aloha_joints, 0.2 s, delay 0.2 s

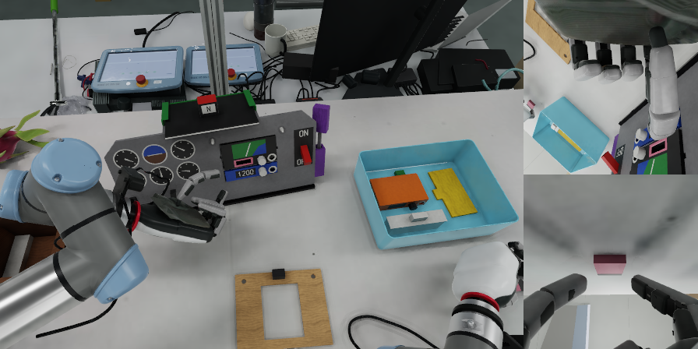R joints 12 -69 81 -292 -38 290, 386 -599 33, -3 -77 -64, 100 -4 0, 45, tips -6 73 238, -4 140 228, -24 81 150, -42 83 144, -64 89 139. L joints -41 -136 -89 37 127 267, 611 25 125, 74 -65 -14, -39 -26 -88, 38, tips 5 84 232, 1 144 224, 19 91 151, 38 92 152, 53 88 141. Camera 216 -44 794, 53 -4 -85, -6 -100 1
[-0.708, -2.374, -1.552, 0.646, 2.222, 4.664, 0.40, 0.005, 0.084, 0.232, 0.001, 0.144, 0.224, 0.019, 0.091, 0.151, 0.038, 0.092, 0.152, 0.053, 0.088, 0.141, 0.210, -1.201, 1.416, -5.090, -0.667, 5.056, 0.44, -0.006, 0.073, 0.238, -0.004, 0.140, 0.228, -0.024, 0.081, 0.150, -0.042, 0.083, 0.144, -0.064, 0.089, 0.139]

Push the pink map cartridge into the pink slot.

[-0.708, -2.374, -1.552, 0.646, 2.222, 4.664, 0.48, 0.005, 0.084, 0.232, 0.001, 0.143, 0.224, 0.018, 0.091, 0.151, 0.038, 0.092, 0.152, 0.053, 0.088, 0.140, 0.209, -1.197, 1.398, -5.075, -0.668, 5.057, 0.54, -0.006, 0.073, 0.238, -0.004, 0.140, 0.228, -0.024, 0.081, 0.150, -0.042, 0.083, 0.144, -0.064, 0.089, 0.139]
